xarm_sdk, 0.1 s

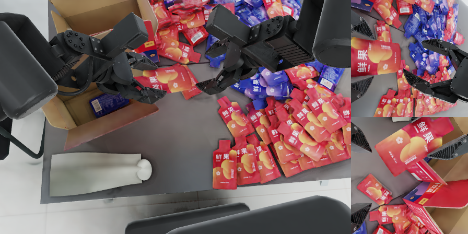R 462 -62 203, 24 50 -83, 91 -41 2, 84. L 428 56 236, 10 -62 -78, -98 -20 3, 63. Camera 150 49 833, 30 -4 -95, -13 -99 0
right.set_servo_cartesian([462.0, -62.0, 203.3, 178.5, -33.5, 66.6])
right.set_gripper_position(662)
left.set_servo_cartesian([427.7, 55.6, 235.6, 178.0, -38.7, -77.3])
left.set_gripper_position(498)

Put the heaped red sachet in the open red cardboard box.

right.set_servo_cartesian([471.1, -63.7, 146.2, 179.8, -36.2, 50.4])
right.set_gripper_position(667)
left.set_servo_cartesian([427.7, 111.6, 250.0, 181.2, -35.6, -70.1])
left.set_gripper_position(410)
